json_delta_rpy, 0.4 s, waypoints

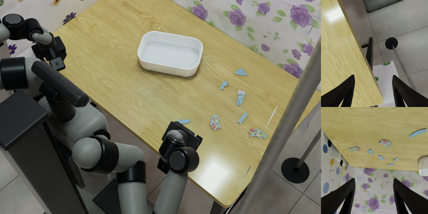R 272 -265 187, 66 -4 -75, -1 100 -7, 50. L 198 310 146, 0 0 -100, -94 34 0, 50. Base. Camera -234 -583 1260, 41 36 -84, 66 -75 0

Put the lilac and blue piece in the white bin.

{"left": {"position": {"x": 0.3, "y": -0.1, "z": 0.2}, "rotation": {"roll": 0.0, "pitch": -0.1, "yaw": -0.1}, "grip": 0.56}, "base": {"forward": 18.2, "left": 6.9, "turn_left": 0.0}}
